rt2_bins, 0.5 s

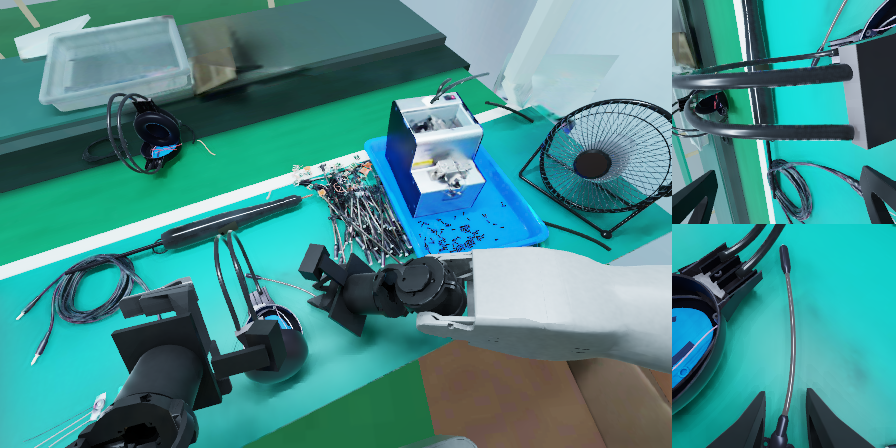R 476 82 16, 41 61 -67, 83 -56 0, 24. L 441 233 139, 77 -2 -64, -64 1 -77, 89. Camera 290 97 504, 53 -14 -83, -26 -96 -1

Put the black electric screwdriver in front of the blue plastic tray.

0 167 143 159 119 133 168 146 128 128 128 128 128 128 3
